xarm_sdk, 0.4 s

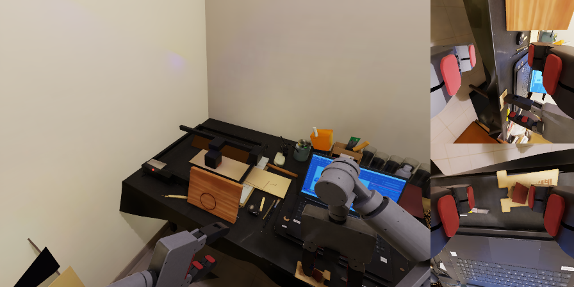R 449 -376 35, -11 -16 -98, 57 80 -19, 106. L 529 1 101, 61 -55 -57, 43 -38 82, 106. Base. Camera 130 1 802, 83 0 -56, 0 -100 -1
right.set_servo_cartesian([449.4, -376.4, 34.5, -168.9, 0.1, 144.7])
right.set_gripper_position(850)
left.set_servo_cartesian([529.3, 1.4, 100.9, 125.0, 0.1, 48.0])
left.set_gripper_position(850)
base.move(0.0, 0.0, 0.0)

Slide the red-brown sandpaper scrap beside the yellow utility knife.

right.set_servo_cartesian([438.4, -386.3, 34.4, -169.0, 0.1, 146.3])
left.set_servo_cartesian([529.3, 1.3, 100.9, 125.1, -0.1, 48.0])
